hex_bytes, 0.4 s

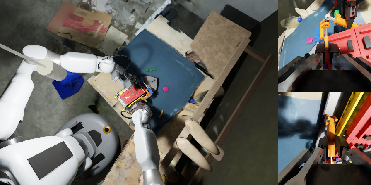R 21 1032 83, 2 91 41, -78 -25 58, 18. L 20 996 164, 72 55 -42, -69 52 -50, 9. Camera 1087, 0 99 13, 100 0 0

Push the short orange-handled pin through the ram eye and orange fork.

8007F98227F784A816FFF800800800800800800FFF
